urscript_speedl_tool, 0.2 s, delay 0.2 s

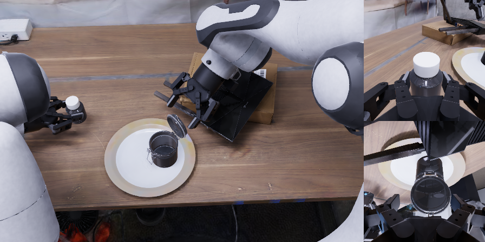R -4 832 616, -57 70 -43, 62 2 -79, 85. L -316 886 676, 77 37 52, 56 -1 -83, 49. Camera 970, 0 81 58, 100 0 0

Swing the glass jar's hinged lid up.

speedl(in_tool([-0.038, 0.001, -0.052, 0.00, 0.35, 0.00]), a=5) # right
rq_move(0) # right
speedl(in_tool([0.027, 0.115, 0.069, -0.21, -0.01, 0.08]), a=5) # left
rq_move(229) # left
